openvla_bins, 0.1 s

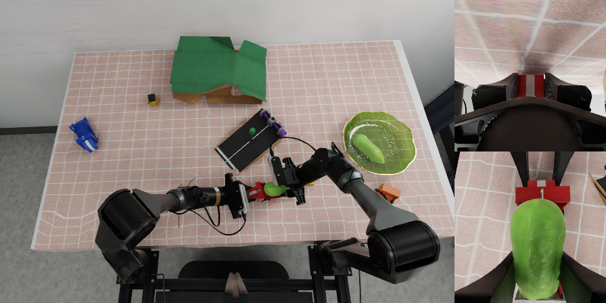R 171 117 865, -36 43 83, -23 -90 37, 40. L 76 143 897, 82 7 57, -18 -91 37, 32. Camera 915, -2 -37 -93

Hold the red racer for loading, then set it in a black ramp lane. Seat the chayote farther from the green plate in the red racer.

130 128 128 128 130 127 0 128 128 128 128 128 128 0
